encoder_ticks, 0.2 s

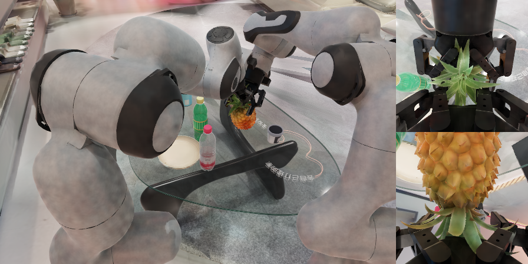R joints -11 26 19 -93 24 85 -1, 518 -72 266, -55 45 -70, -64 -77 0, 85. L joints 5 -5 -37 -131 -9 154 -32, 519 -71 310, 38 -26 -89, -61 -79 -3, 33. Camera -264 88 879, 74 -1 -68, -4 -100 -2
1924,2341,2267,992,2322,3018,2031,85,2110,1990,1624,555,1945,3805,1688,33

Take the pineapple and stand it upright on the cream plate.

1921,2357,2263,1035,2316,2990,2038,85,2108,1982,1624,552,1941,3805,1691,0
